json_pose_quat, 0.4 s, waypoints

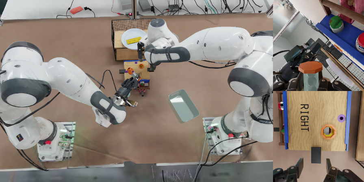R 395 -99 145, 1 0 -100, 100 4 1, 49. L 298 10 185, 82 -58 0, 42 60 -68, 27. Camera -185 17 1055, 40 -1 -91, -4 -100 -1
{"right": {"position": [0.395, -0.099, 0.145], "rotation": [0.002, 0.695, 0.719, 0.002], "gripper": 0.049}, "left": {"position": [0.298, 0.010, 0.185], "rotation": [0.550, -0.047, 0.705, -0.446], "gripper": 0.027}}

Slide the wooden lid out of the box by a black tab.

{"right": {"position": [0.393, -0.101, 0.144], "rotation": [0.002, 0.696, 0.718, 0.000], "gripper": 0.048}, "left": {"position": [0.299, 0.012, 0.182], "rotation": [0.273, -0.383, 0.594, -0.653], "gripper": 0.000}}
